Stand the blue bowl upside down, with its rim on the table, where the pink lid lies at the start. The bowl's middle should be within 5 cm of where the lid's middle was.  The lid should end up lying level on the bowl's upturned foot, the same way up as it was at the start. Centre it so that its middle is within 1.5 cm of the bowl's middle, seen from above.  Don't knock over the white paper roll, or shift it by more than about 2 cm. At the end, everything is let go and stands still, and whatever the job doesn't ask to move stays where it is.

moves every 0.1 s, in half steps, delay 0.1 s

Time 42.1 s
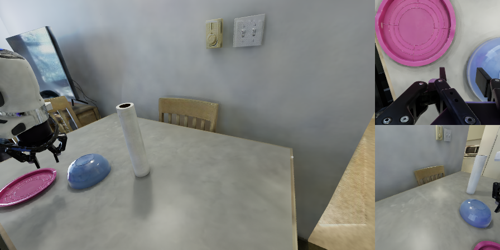C527 R370578353474596511573512567043e364434266

R447526568478492490500
R456526561480492491500
R464526553481494493500
R474520542485496494500
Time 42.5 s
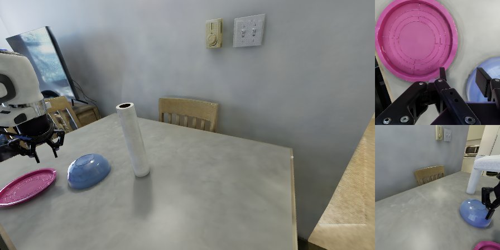C527 R362580361480598502571513569043e362437274

R478518537484496496500
R481514529485494494500
R481512527485494494500
R482512525487494495500
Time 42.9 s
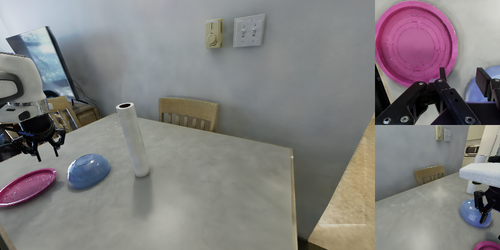C527 R360582365483599497571514569043e362439279

R482512525487496495500
R485512524487496495500
R485512522487496495500
R491510520490496498500
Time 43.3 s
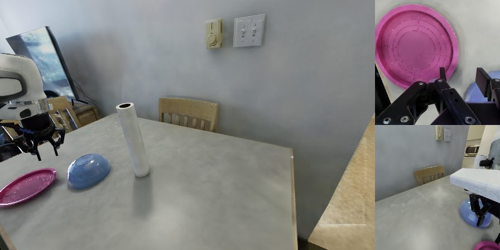C527 R357583367487599492570515570043e361441283

R494508515492496499500
R500506513494498500500
R501504509494498500500
R499502508
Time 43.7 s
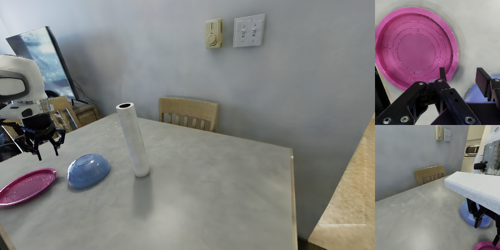C527 R356583369487599490569516570043e360442285

R500502506
R501502509
R500504506
R501504503
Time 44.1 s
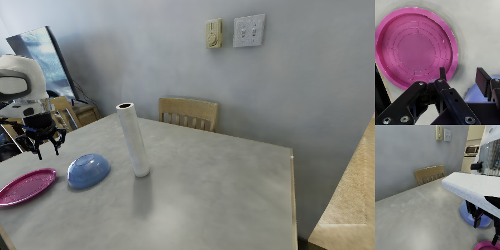C527 R356583369487598488569517571043e360443286

hold
hold
hold
R501496498
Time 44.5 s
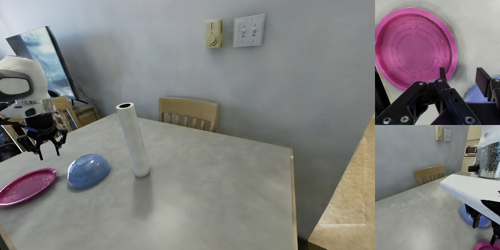C527 R356584370488598487569518571043e360443287

R501496498
R501496498
R501496498
R501496498
R501496498
R501496498
R499496497
R495518496
R492542493
R489564490
R487584489
R486588491
R486586493
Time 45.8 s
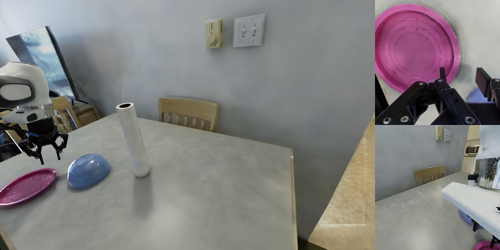C527 R356590368488598486569519570043e360445290

R486572497
R485562499
R487546501506502502500
R488534504506500502500
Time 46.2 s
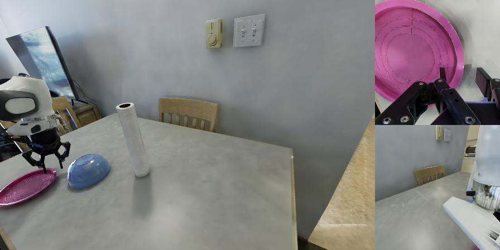C527 R355599367489598485569519570043e360449295

R488524504506500502500
R488520504506500502500
R490518505506500502500
R490518505506500502500
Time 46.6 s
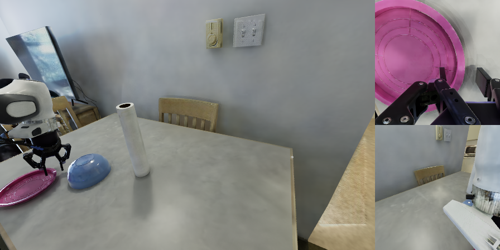C527 R355601367489598485569518570043e360450297

R490518503
R490518503
R490518503
R489518502
R491516501503500503460
R494510500501500503460
R498504499502500501460
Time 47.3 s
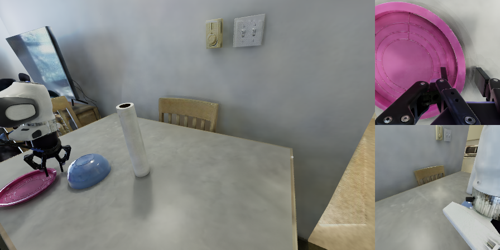C527 R353603367488598487569518570035e359451297

R500498500502500501470
R500496500500500500480
R501496498500500500490
R501496498500500500491
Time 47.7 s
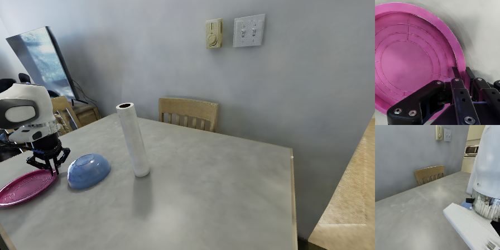C527 R353603367488598488569518570010e359451298

R501496498500500500491
R501496498
R501496498
R501496498
R501496498
R501486498
R501474498
R501454498
R500438496
R501428492
R502426490
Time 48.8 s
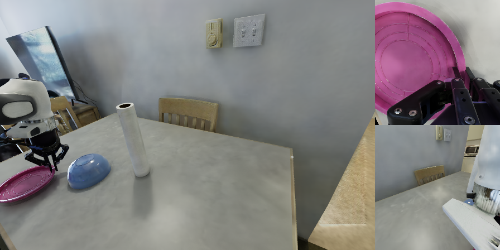C527 R353598368487599489569517571009e359449295

R504446489
R505468487
R505486487
R505496487495500496492
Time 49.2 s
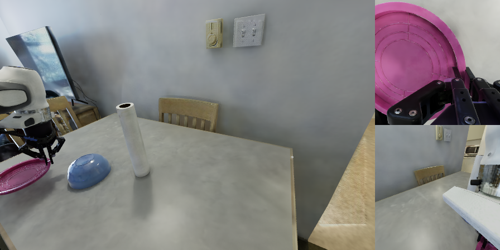C527 R353591368486599490568517571009e359445290

R506500489495500496492
R505498491495502496492
R507498494
R505496498
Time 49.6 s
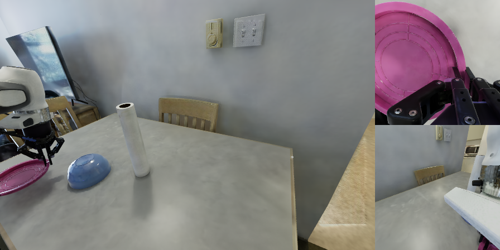C527 R353591367487598489568517571009e359445289

R504496500
R501496503
hold
hold
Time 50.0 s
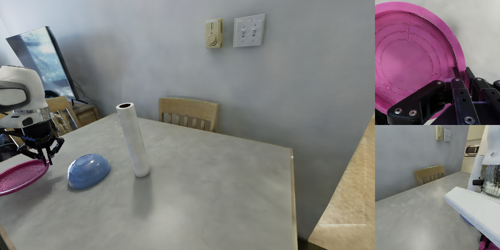C527 R353590367488599488569517570009e359444289

hold
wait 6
R512488507499484502491
R527474514500470500491
R548456526499456502491
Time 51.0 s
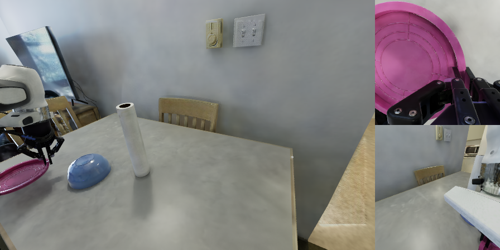C527 R354589367489599487567517572009e359444289

R566442535501450503491
R581446541501450503491
R587454543501454503491
R573472533501462503491
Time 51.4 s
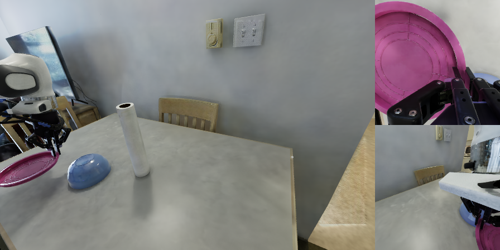C527 R361583371492599485551517584009e361444288

R570486534500462504491
R573500540500458504491
R565508539499462504491
R566518541499464504491
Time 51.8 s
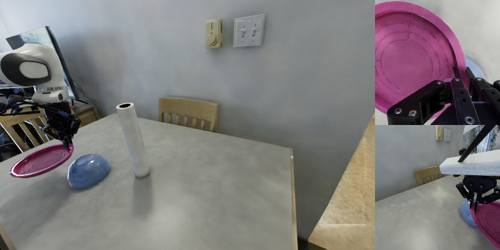C527 R374577376495599485533516593009e364444289

R559522541499468504491
R552524538499470504491
R545522534499472504491
R533520527499478504491
